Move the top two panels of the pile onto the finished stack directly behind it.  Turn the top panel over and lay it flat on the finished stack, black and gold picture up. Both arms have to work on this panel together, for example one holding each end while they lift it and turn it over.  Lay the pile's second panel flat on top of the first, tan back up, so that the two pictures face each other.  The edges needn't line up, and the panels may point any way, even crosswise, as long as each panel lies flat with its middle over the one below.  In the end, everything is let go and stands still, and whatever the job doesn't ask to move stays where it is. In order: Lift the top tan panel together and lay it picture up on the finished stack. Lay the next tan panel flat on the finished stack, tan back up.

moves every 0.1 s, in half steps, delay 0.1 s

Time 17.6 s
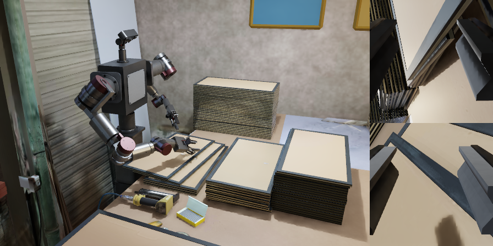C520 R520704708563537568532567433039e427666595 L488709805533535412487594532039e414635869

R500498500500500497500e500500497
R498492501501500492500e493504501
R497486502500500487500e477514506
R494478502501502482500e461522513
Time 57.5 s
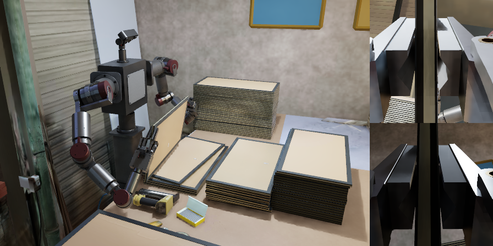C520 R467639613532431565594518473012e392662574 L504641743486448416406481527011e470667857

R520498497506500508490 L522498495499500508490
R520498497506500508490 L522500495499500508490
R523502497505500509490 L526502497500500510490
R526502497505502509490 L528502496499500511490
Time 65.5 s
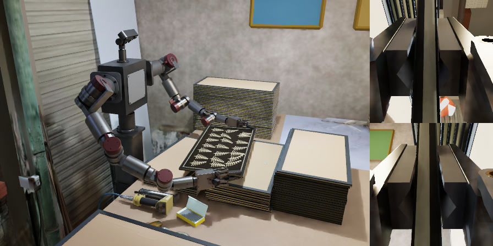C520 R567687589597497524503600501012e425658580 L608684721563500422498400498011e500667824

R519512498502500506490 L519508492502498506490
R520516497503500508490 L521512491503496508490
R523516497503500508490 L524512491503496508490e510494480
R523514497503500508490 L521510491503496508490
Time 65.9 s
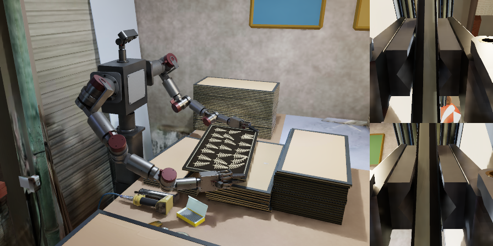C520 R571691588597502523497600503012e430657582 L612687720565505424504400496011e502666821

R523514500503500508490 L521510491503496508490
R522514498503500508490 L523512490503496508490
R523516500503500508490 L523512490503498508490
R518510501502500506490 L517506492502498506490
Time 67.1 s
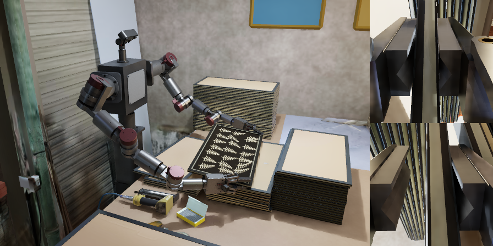C520 R577696587597510523489599506024e440653587 L618691717567513427511401492011e506663816

R495500484 L509502521
R497498490 L508502517
R496496488e491500489 L508504519502500499490
R493496485497500500500e489500486 L509508524
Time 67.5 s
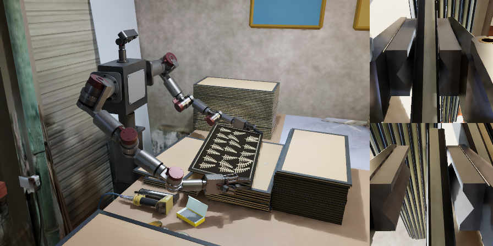C520 R576696585597510524489599506024e440652587 L619691719566513426511401492011e507663818

R494498482 L509508521503500498490
R492496486496500498500 L509510521
R489494493493500498500 L510514523
R489492493493500498500e466506470 L510512523
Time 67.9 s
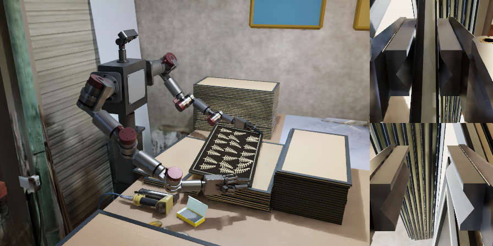C520 R575694583597509523490599504024e438652584 L621692723566513426509401491012e508662820

R482496494492500499507 L509510518498500501490
R483492498490500500507 L508512517
R482494496489500499505 L508510517499500498490
R485496494492500499500 L506508513
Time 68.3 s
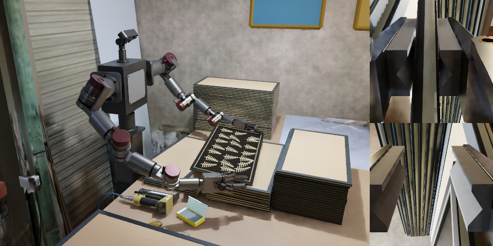C520 R572692583597509524491600497030e432653578 L622695727566512426510401493011e510661820

R487498500492500499509 L506508511
R487496503489500499509 L506508511500498500490
R487496503490500497506 L505508509
R487496500490498497500 L502510509497500500490
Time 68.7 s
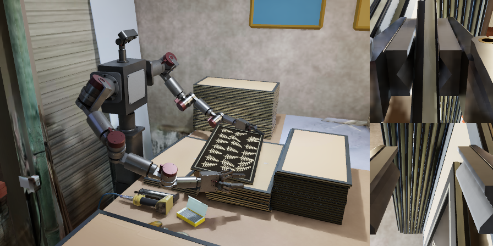C520 R570691584597509523493599491038e427653575 L623696729566511426510401494011e510660819

R490498500492498499500 L503508508
R493496501492500499500 L504506505
R491496502 L502504503
R491498502494500499500 L502506506
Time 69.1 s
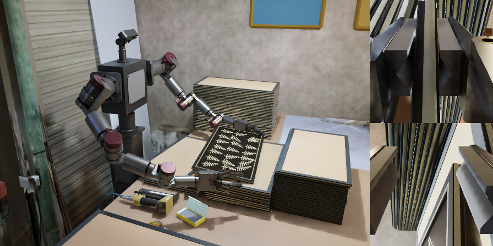C520 R568690584597509523494599485038e425653573 L624697731566510426510401495011e511660818

R493500501494500499500 L502504506
R494498502496500498500 L502504503
R496498501496500498500 L501504502
R496500501e496492488 L501504502
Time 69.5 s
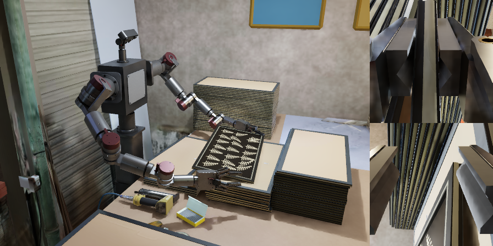C520 R567690585597509523495598482038e423653572 L624698732566510426510401495011e512659818

R494500502496500501500e497490487 L502504503
R496498498 L502504503
R497498500496500498500 L500504503
R496498501496498498500
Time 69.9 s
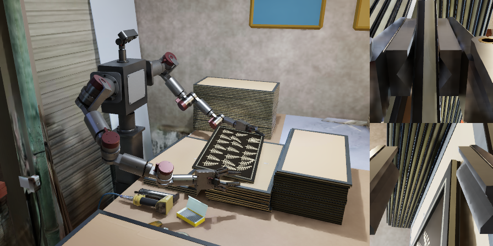C520 R566689585597509523495598479038e422652570 L625699732566510426510401496011e512659817

R495500504494498499500 L501504502500500500490
R497498502 L502504503
R496498501494500499500
R496498501 L501502502
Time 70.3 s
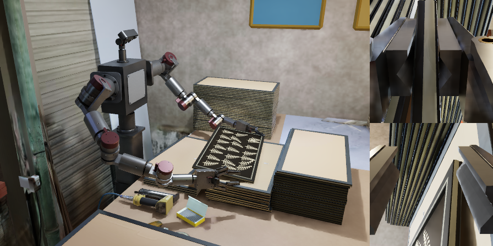C520 R565689586597509523496597476038e421652570 L625699732566510426510401496011e512659816

R496498501494500499500 L500504503
R496500501 L500504503
hold
hold
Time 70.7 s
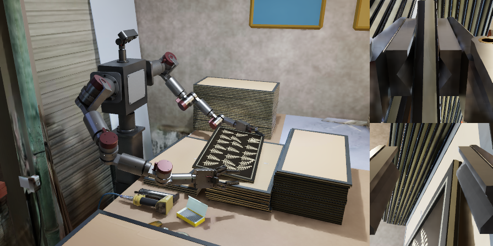C520 R565689586597509523497596474038e420652569 L625700733566510426511401496011e513658816

hold
hold
L501500502499500498528
L500500500499500498528
L502498499500500500522
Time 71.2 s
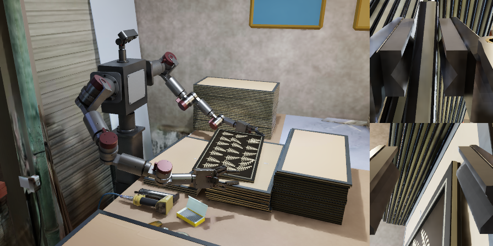C520 R565689586597509523497596473038e420652569 L625700734567510426510401495024e513658815

L499500498500500500505
hold
hold
hold
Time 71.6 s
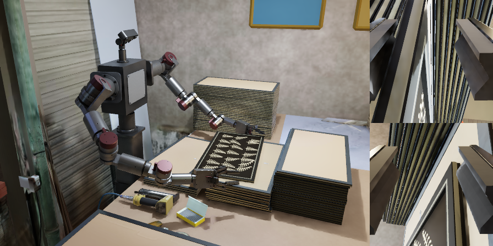C520 R565689586597509523497596473038e420652569 L625699733566510426510401496038e513658815

R489498506502498499500 L505500503
R479498512 L510500510500496500500
R474500513502498499500 L513496510500494500500
R476502511502498499500 L510500510
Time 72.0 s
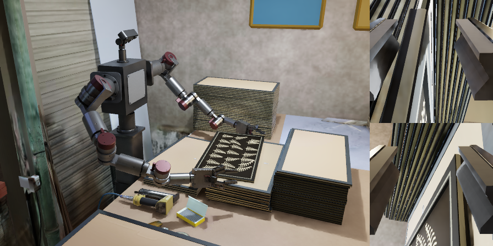C520 R563688587597509524498596474038e418653569 L626700734567510427510401495038e513658814

R476502511502498499500 L510504513500494500500
R474500513503496498500 L511502511500494500500
R474500513 L513500513498494501500
R476502511 L511500511500494500500
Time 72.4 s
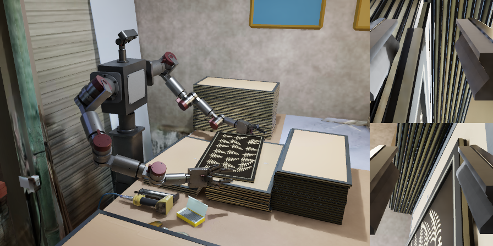C520 R557688590596507526500597475038e413654568 L629700736570510430510401496038e513658815

R476502511502498499500 L511500511
R476500511503498498500 L510500513500494500500
R476500514 L511500514500494500500
R477502513502498499500 L510502513498494501500
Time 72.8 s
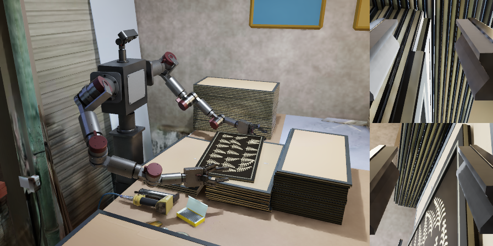C520 R552687593596505528502597476038e409655568 L631699739573510433510401496038e513658815

R476502511 L511500511
R474500513503498498500 L511498511498494501500
R473500514 L513496513500494500500
R477500513 L509498511
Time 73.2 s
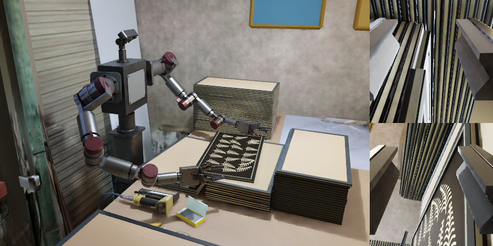C520 R547687596596503529504597477038e404656568 L634699742576510435510401497038e512659815

R480500510502498499500 L494500512500496497500
R480500510 L482502516
R480500513502498499500 L475512520499498498500
R479500512 L475512520500498497500
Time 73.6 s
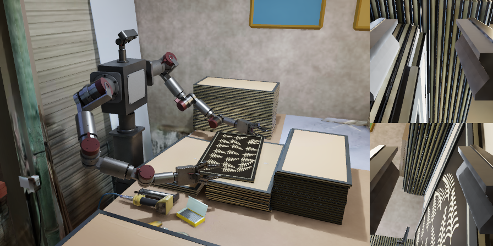C520 R543687598595502530505598478038e401656568 L632699743577508437508400498038e509661818

R482500509502500499500 L476510519500498497500
R483500511 L475508517500498497500
R481500512504500499500 L475508517
R479500512 L475508517499498498500
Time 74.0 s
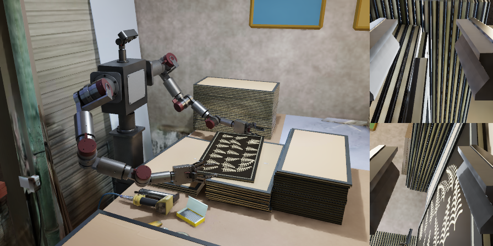C520 R540686600595501530506598479038e397657568 L627699747578506438505400498038e504665822

R479500512 L475508517499498496500
R483500511502498499500 L474508515
R483500511 L473508514500500497500
R482500509 L473508514
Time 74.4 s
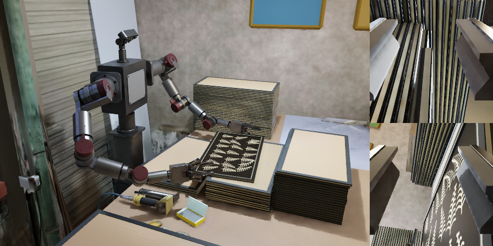C520 R536686603595499531507598481038e394658569 L623700750579504439503400498038e499668826

R480500510 L473506514500500497500
R480500510502500499500 L473506514
R481500512 L473506514499498498500
R481502512 L473504514
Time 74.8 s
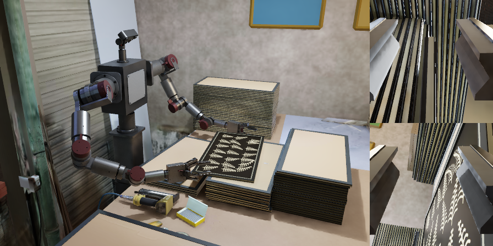C520 R532685605595498531508598481038e390658569 L617701753579502439501400498038e494670829

R481500512503500500500 L471506512499500498500
R480500510 L471506512
R481500512502500499500 L471504512502500499500
R481502512 L473504514
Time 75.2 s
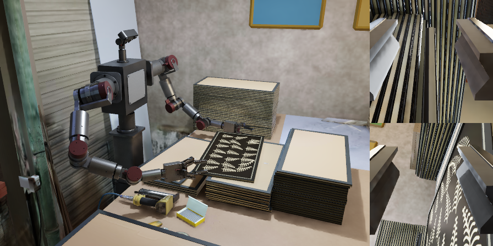C520 R528685607595498531508598482038e387658570 L612701756579500439499400499038e488672832

R486502508 L482506509
R488500507 L482504506502500499500e479506499
R485500510502500499500 L476502509
R481500512 L472502509499500498500
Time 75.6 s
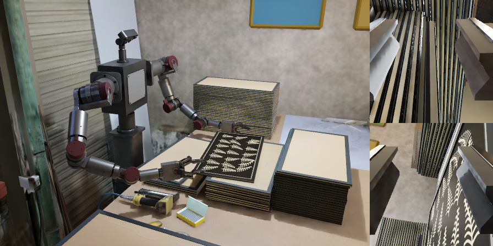C520 R525685609595497531509598483038e384659571 L608701757579500439498400498038e483673833

R481500512 L470504511
R481500512503500500500 L471504512
R489500509 L481504508
R488502507 L481504508502500499500
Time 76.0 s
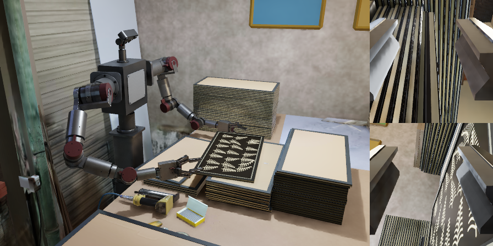C520 R522685611595496531509598484038e381659572 L602702759579499439498400499038e478674835

R485500510 L476502509
R481500512 L472502509
R481500512 L469502509
R481500512503500500500 L470502511
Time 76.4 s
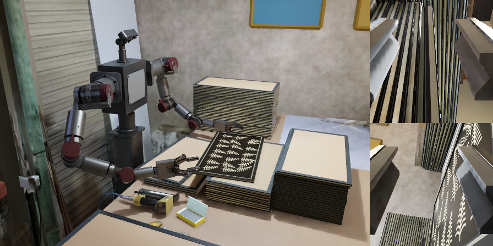C520 R519684614595496531510598484038e378659573 L598701761579499439497400499038e474674837

R486502508 L481504508
R486502508 L479504506
R485500510 L475500507
R483500511 L471502508
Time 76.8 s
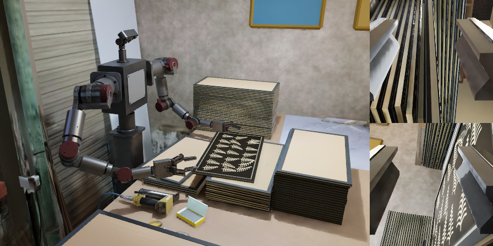C520 R516684615595496531509598485038e375659574 L593701762579499439497400499038e469674839

R483500511 L469502509
R481502512502500499500 L469502509500502500500
R486502511 L478502507
R487502510 L479502506
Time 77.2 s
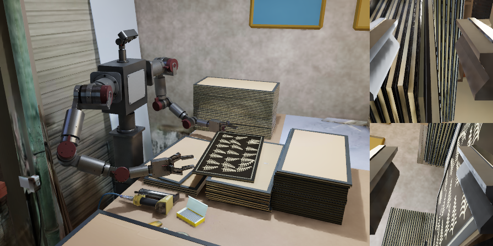C520 R513684618595495531510598485038e373659575 L588701764579499439497400499038e464674841

R485500510 L474500505
R481500512503502500500 L471502508
R481502512 L471502508
R481502512 L469502506
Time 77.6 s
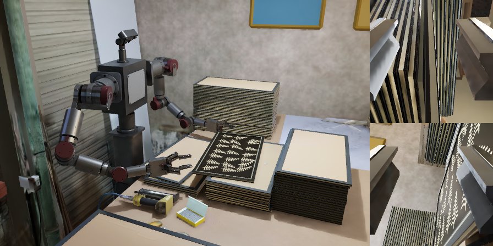C520 R510684620595495530510598486038e370659577 L582701765579499438497400499038e460673843

R486500508 L477502506501502502500
R486502508 L477502506
R483502511 L474500505
R481502512 L471500505
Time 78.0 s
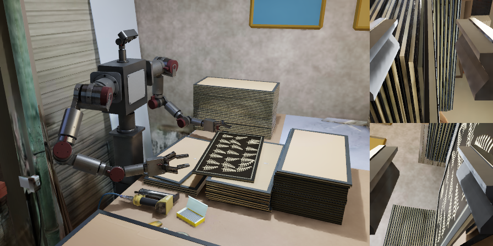C520 R506684622595495530510599486038e367659579 L577701766578499438498400499038e455672845

R481500512501500502500 L471502505
R483502514 L469502506501502502500
R487502510 L477500506
R486502508503502500500 L475500504
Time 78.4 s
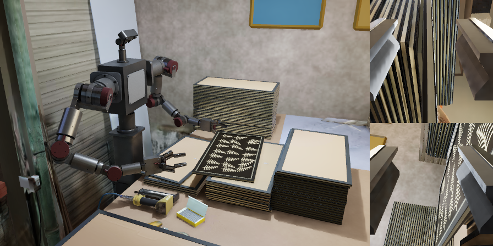C520 R503684624595495530510599487038e364658580 L572701767578499437498400498038e451671847

R483500511 L472502504
R480502513 L471502505501502502500
R481502512 L471500505
R481502512501500502500 L468500505
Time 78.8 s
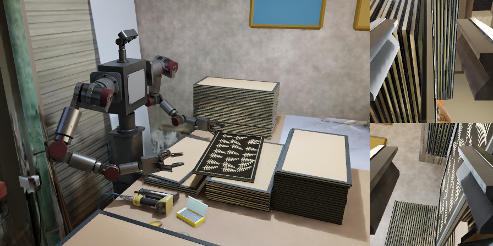C520 R500685626596495529509599487038e361658583 L566701768577500437498400498038e447669848

R486502511 L475502504500502503500
R486502511 L477502503
R483502511501502502500 L472500504
R481504512 L470500504501502502500
